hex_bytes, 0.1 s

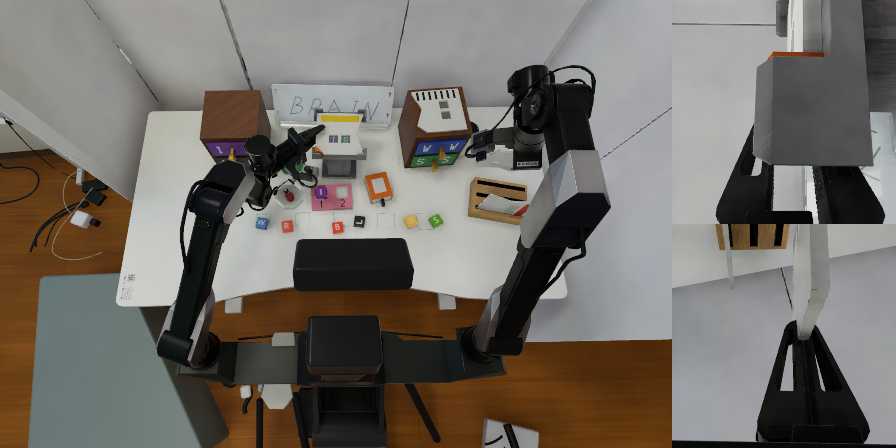R 406 710 396, 37 92 17, 7 -21 98, 5. L -44 838 534, 80 -1 60, 0 100 0, 25. Camera 983, 0 95 32, 100 0 0

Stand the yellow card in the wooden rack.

7FD7F285284C7E27FBFFF800800800800800800C24
